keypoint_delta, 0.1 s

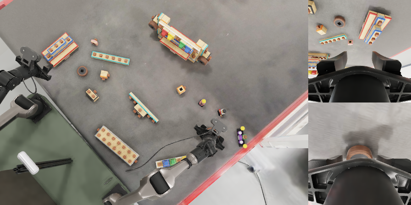R 273 1478 63, 20 94 28, -82 0 57, 70. L -472 1284 354, 33 79 52, -84 0 54, 58. Camera 1498, 0 99 14, 100 0 0

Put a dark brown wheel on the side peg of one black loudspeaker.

R500500500473501518526500482 L500500500496500502503500497
